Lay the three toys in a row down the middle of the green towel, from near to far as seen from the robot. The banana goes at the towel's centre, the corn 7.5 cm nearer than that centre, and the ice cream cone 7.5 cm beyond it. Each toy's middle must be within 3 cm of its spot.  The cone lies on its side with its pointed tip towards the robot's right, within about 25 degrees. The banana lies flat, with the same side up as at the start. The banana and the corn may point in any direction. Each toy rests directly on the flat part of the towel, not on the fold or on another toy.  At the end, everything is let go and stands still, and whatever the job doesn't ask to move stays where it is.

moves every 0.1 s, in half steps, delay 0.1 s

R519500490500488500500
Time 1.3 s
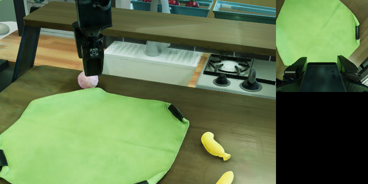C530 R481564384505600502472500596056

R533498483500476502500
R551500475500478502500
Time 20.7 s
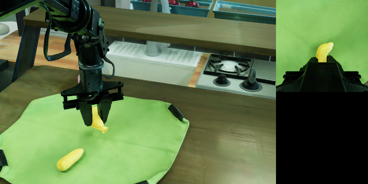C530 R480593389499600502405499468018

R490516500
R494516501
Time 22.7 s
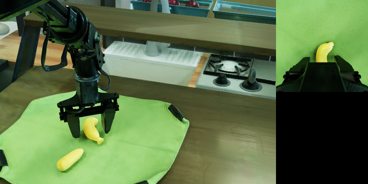C530 R479598389498600502405499469054

R500470500502500500500
R500442502506500501500
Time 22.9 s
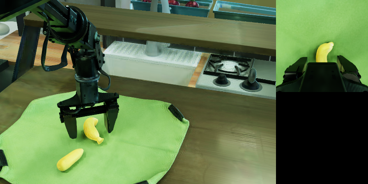C530 R479598389498600502405499469055

R499412524516502502500
R496392544526502504500
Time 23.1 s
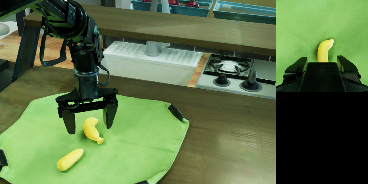C530 R479591390497600504405498470055

R494414564528502504500
R492448570522502503500
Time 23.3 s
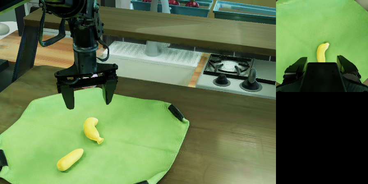C530 R478581396496599515404500471055

R490470572518500502500
R492488545508500502500
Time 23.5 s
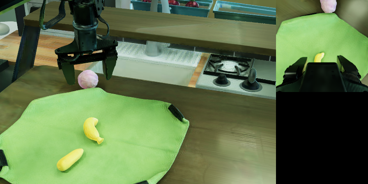C530 R478577404495597523404502471055

R492500545508500502500
R490502563512502503500
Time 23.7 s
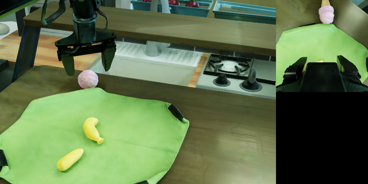C530 R477577407495597525404502471055

R488502573514502503500
R491506551510500502500
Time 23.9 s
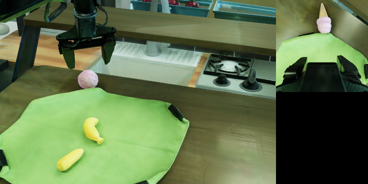C530 R476576415494595530404503473055

R491518541
R493518541504502501500
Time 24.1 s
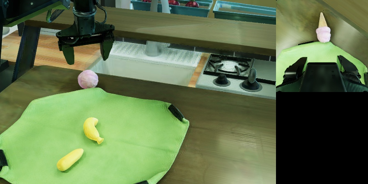C530 R475577418494594532404503473055

R493520539
R495520532502500500500
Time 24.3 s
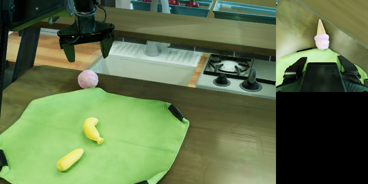C530 R475578423494594534404503474055

R495512523
R497514514
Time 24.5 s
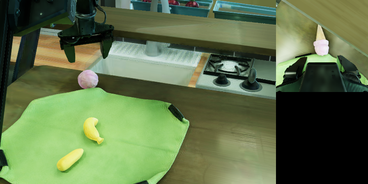C530 R475580425493593535404503474055

R498516510
R498516508
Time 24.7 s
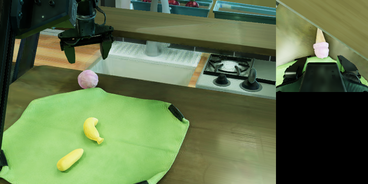C530 R474581426493594534404503474055

R500514508
R500512510500502502500
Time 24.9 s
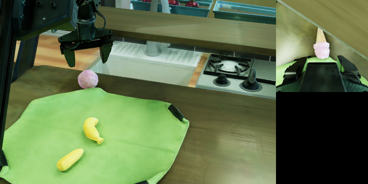C530 R474583426493594533404502473055

R498512510
R499510506
